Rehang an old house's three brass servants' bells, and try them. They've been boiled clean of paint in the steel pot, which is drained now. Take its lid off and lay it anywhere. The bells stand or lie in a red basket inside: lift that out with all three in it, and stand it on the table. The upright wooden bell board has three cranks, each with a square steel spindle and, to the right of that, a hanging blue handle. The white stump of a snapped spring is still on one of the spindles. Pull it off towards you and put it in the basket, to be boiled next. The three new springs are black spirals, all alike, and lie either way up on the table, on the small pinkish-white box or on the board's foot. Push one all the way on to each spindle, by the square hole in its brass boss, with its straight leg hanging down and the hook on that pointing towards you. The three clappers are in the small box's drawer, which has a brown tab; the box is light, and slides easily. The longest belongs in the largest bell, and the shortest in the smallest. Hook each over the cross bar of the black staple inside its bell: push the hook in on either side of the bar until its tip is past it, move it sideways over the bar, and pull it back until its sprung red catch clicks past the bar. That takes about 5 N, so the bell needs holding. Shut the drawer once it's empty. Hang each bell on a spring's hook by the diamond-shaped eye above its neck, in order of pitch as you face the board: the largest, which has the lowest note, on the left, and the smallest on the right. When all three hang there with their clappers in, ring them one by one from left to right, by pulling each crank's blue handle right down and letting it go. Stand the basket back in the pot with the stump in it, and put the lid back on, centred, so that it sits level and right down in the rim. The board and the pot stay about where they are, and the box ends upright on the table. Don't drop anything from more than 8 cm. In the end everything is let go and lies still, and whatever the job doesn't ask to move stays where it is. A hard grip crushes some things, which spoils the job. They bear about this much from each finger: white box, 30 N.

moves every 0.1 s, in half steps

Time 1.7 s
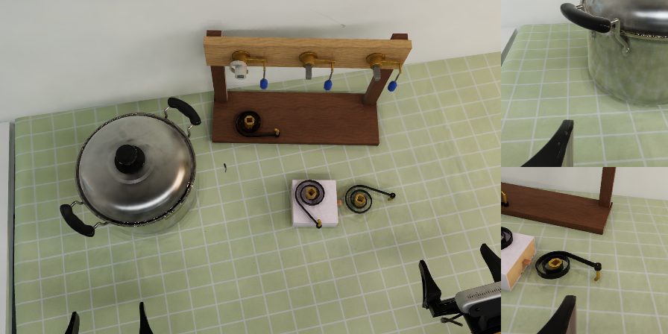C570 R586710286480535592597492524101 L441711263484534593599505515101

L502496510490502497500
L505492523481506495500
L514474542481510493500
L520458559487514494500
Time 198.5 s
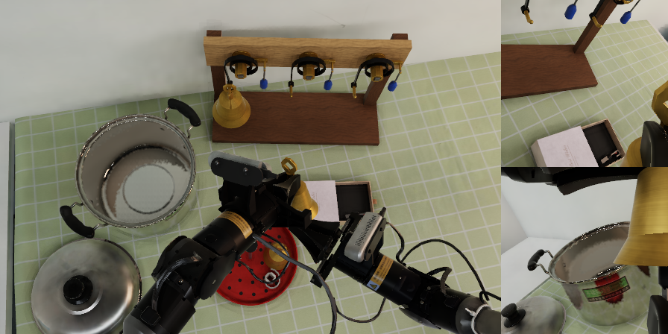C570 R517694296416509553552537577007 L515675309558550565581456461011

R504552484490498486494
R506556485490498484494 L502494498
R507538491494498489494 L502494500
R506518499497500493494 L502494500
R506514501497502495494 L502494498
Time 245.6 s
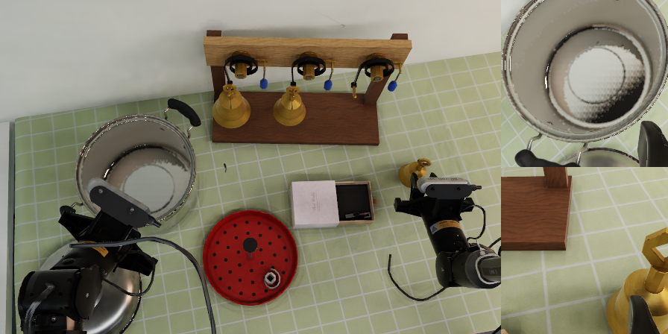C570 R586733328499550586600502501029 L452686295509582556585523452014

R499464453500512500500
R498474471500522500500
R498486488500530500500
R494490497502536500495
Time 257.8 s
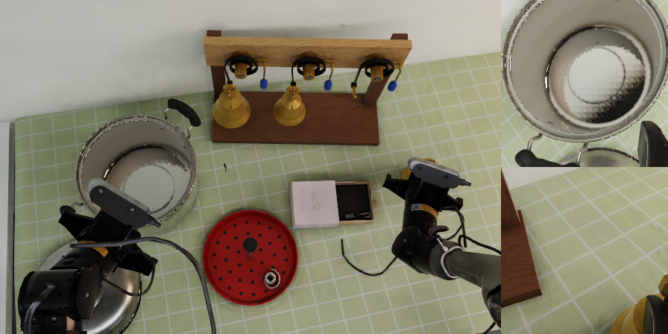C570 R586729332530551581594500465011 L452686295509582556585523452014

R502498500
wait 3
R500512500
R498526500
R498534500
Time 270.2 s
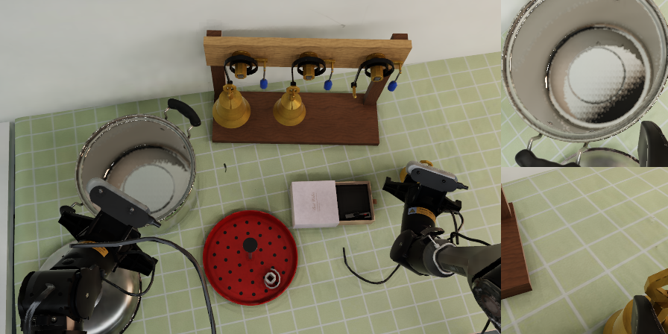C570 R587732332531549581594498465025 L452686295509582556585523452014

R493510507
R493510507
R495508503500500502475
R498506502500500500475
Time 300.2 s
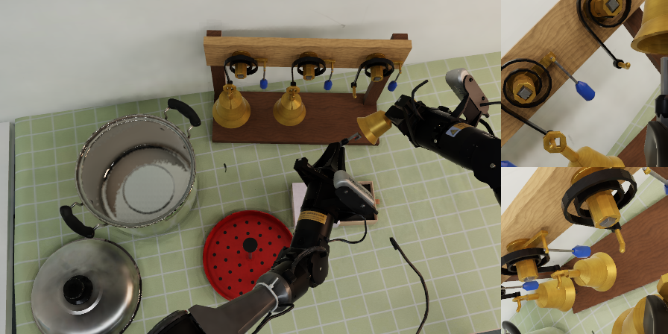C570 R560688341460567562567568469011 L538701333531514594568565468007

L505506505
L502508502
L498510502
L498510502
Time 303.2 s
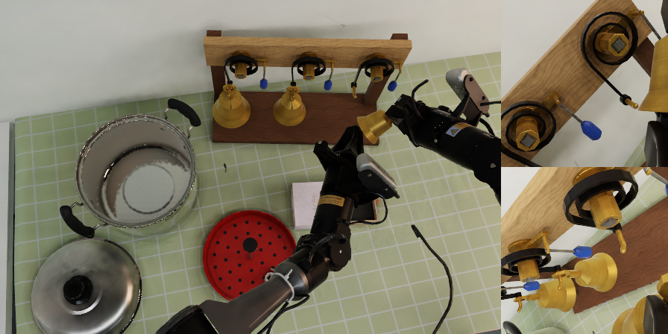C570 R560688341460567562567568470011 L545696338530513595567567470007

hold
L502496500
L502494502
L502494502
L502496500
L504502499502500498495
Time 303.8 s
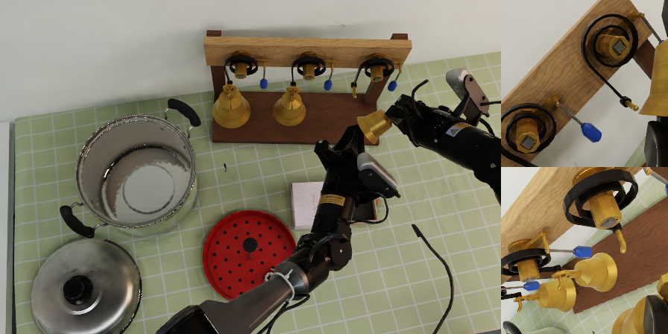C570 R560688341460567562567568470011 L545695338530513595567567469007

L508508497
L511510496
L513514496
L508510497
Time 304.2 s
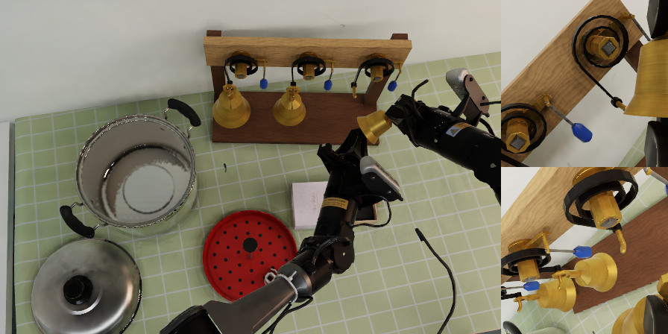C570 R560688341460567562567568470011 L547696337530513594568567469007

L504504501
L494504501
L486506502
L480512501
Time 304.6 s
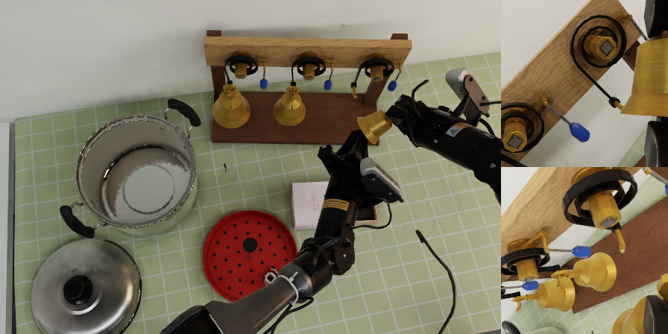C570 R560688341460567562567568470011 L547697336531513594568566469007

L474514498
L471534504497496506495
L468554511492494511495
R502496502 L470568512490494513495
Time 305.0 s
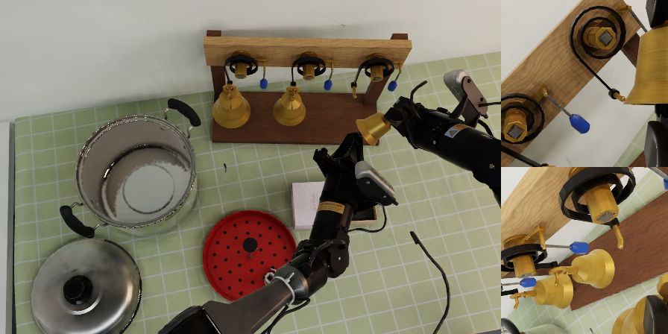C570 R559689341460568561567567469011 L545698336531513594568567469007

R501494504 L468582509489494517495
R503494505 L465568515492494513495
R505492507 L463550519493492509495
R503492505 L464532523495492505495
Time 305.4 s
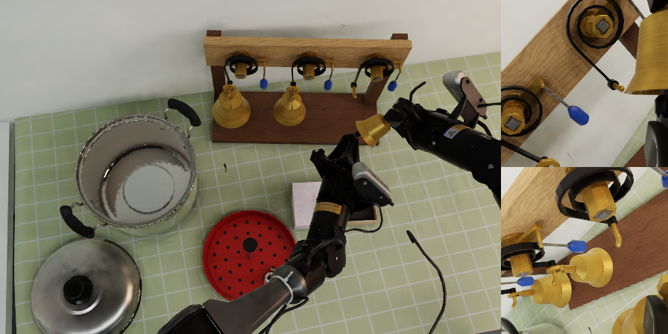C570 R559690340460569561568567469011 L544701336530514594566568469007

R503492505 L460524526495490503495
R503492505 L473524516495494503495
R501492504 L485526508495496503495
R501492504 L492528503495498503495
R501494504 L491528505495498503495
R502494502 L490518501498498502495
R502494502 L488508496500498500495
R502494502 L489502492501500496495
R502496502 L487496490503500496495
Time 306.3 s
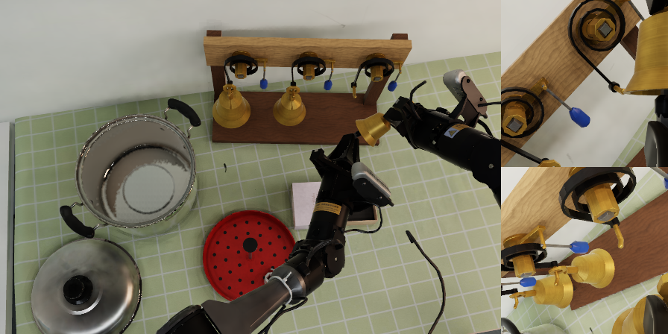C570 R559689341460568561567567470011 L544699336531513594567567469007

L487500494
L486506498
L486510500
L486510502
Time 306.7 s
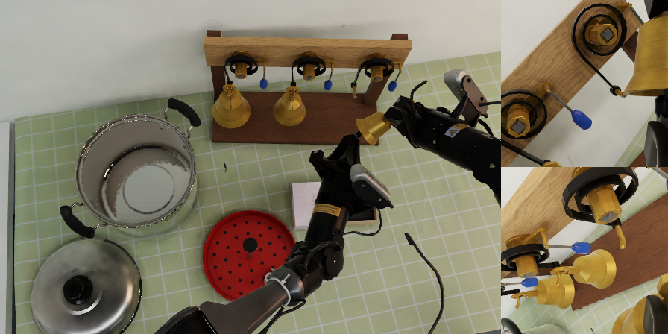C570 R559688341460568561567567470011 L544699335532512594567567469007

L488510502
L488510502
L488510502
L490510501
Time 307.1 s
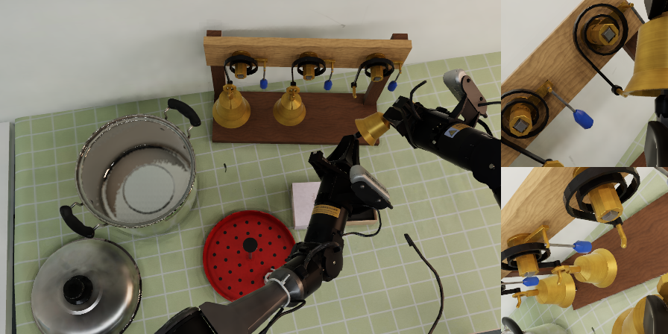C570 R559688341459568561567568470011 L543698335532511594567567470007

R504502501 L494510501
R504502503 L496508501
R506500503 L496508501
R504500503 L496508501
R504500503 L496506501
R504500503 L496506501
R504500503 L496506501
R504498503 L498504502
R504498503 L498504502
R504498503 L498502502
R504498503 L498504502
R502498502 L498502502
hold
hold
L498502502
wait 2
L498502502498498500517
L498502502498498500517
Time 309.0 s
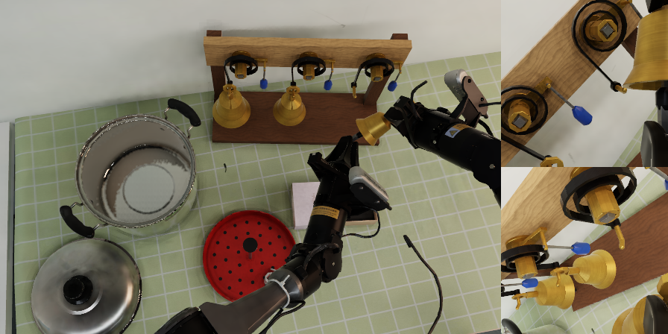C570 R561688342461567564566568469011 L542700335530513595568567469016

L498502502500500500511
R478512483492492499490 L512486500
R472520474488488500490 L519478495506506499500
R473518476488490500490 L519480495504504499500
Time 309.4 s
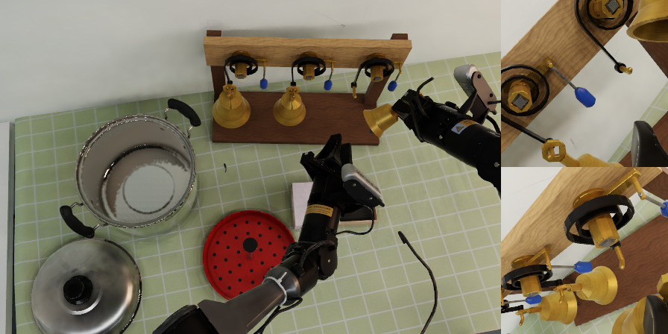C570 R562687343462566565566568469011 L540702336528514595568567470022

R482514483492492501490 L517482494
R489508490496496499490 L513486496
R496504497 L507494497
hold
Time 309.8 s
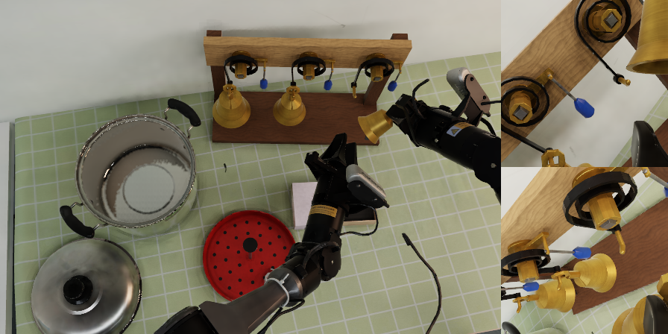C570 R560688342460567562567568470011 L542700335529513595568567470022

L494498483
L487500464
R499518504507496495490 L474496456
R497534508514494488490 L464488456503498496500
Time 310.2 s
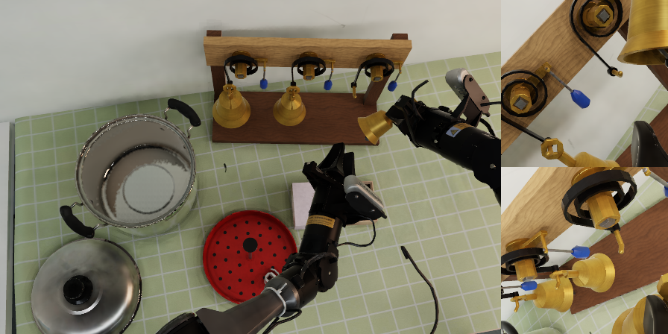C570 R560689341461567563569567472011 L540701330530513595567568469022

R496546514523492481490 L447470474505496495500
R493550517528492478490 L433456488507492491500
R495540518525494481490 L438456497505492493500
R495536518521496483490 L431454500505490491500
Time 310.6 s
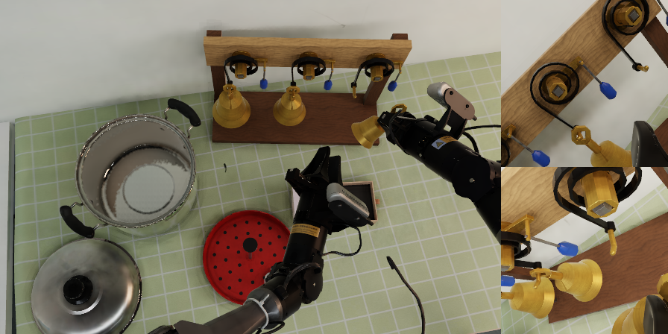C570 R558696343464563569577562484011 L532694327528510595570567473022

R496536516519496481490 L425452501505490493500
R494538515521496479490 L419448500507490491500
R498530512515498484490 L439460501505492493500
R498528512513500482490 L439460499507492493500
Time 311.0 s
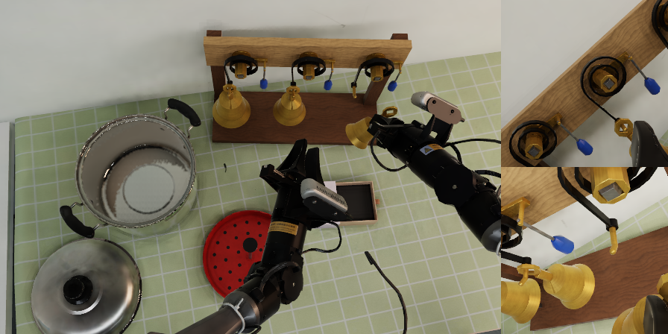C570 R556700344467559574583556493011 L522686327524505597573565478022

R495528509513500480490 L434458498505492493500
R494532511516500474490 L424452497507492493500
R497526508513500480490 L439464499505492493500
R497524508511502477490 L440466497505492493500
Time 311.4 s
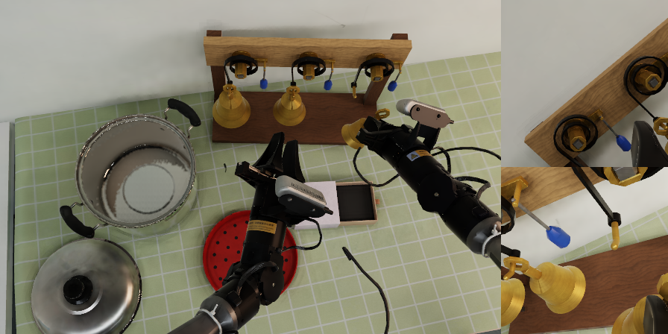C570 R554704345472556578589547499011 L513679327521501598576563484022

R493522507512504475490 L434462494505492493500
R493524507512504471490 L424454493505492493500
R499522506507504477490 L442466497503494494500
R497520506505504477490 L444468496503494494500
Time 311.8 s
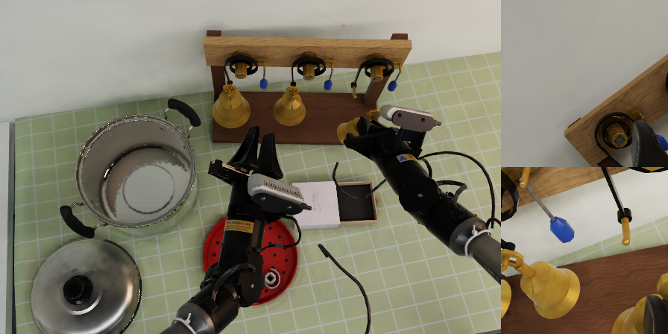C570 R552706346478554581593536501011 L503671326516496599579561489022

R493520505506502473490 L438468493503494494500
R491518507509504469490 L427460491505492493500
R493510507507504477490 L444472494503494494500
R491504507509504477490 L444472494503494494500
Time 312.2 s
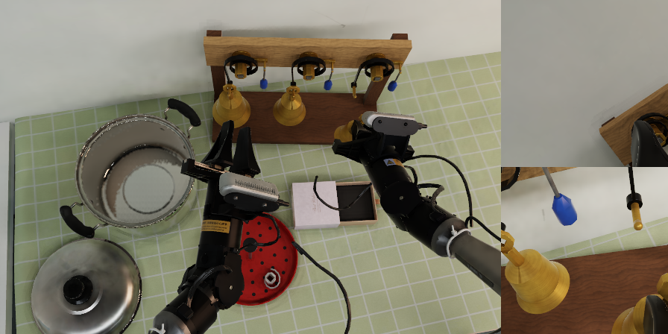C570 R550709346486554583597523501011 L493664326512492599581559495022

R489504506508504475490 L440468493503494494500
R489506508508504471490 L428460491505492493500
R491506507505502477490 L447472492503496494500
R495506509505502481490 L447472492503496494500
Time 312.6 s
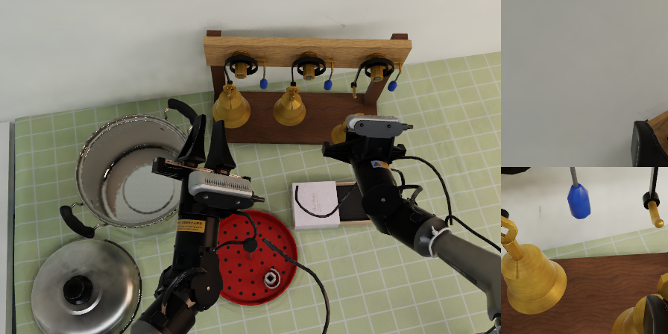C570 R548709346493552585599511501011 L484657325508488599583556500022

R496504514505502482490 L441468491503494492500
R495502518505504482490 L429460489505492493500
R496502516504504486490 L447472492503494492500
R501502520503502490490 L447472490503494494500
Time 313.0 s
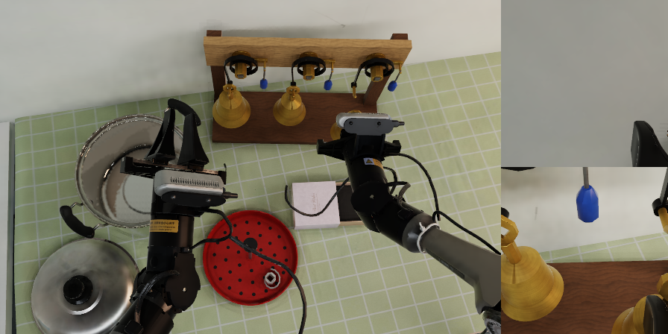C570 R546710348498551586600504500011 L475650324504484599585553505022

R504502529501502494490 L441466489503494492500
R505502535 L429456488505492493500
R508502529 L449466490505494493500
R506504517 L449462490505494493500
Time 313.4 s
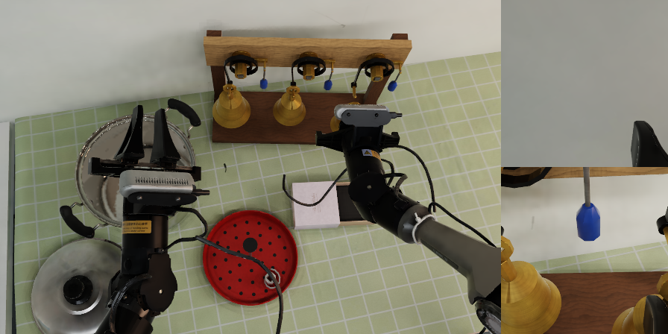C570 R547709352499550587600503500011 L465644322499481598586550510022

R503506507 L441458489505492493500
R501506504 L429450486507490491500
R501506504 L449462488505492493500
R501506504 L449462488505494493500
